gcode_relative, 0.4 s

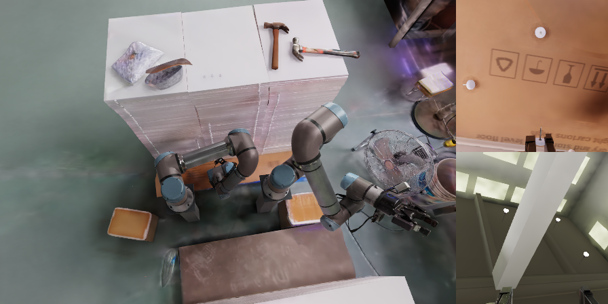R -333 -644 1205, -72 -50 47, 35 -86 -38, 62. L 321 -12 219, 42 9 -90, -18 98 2, 10. Camera -340 44 2097, 38 -5 -92, -12 -99 0

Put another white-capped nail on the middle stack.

T1 G91 G1 X0.0 Y0.0 Z0.0 A0.0 B0.0 C0.0 S62.2
T2 G91 G1 X-5.1 Y-3.7 Z53.4 A0.6 B-0.1 C0.0 S0.0
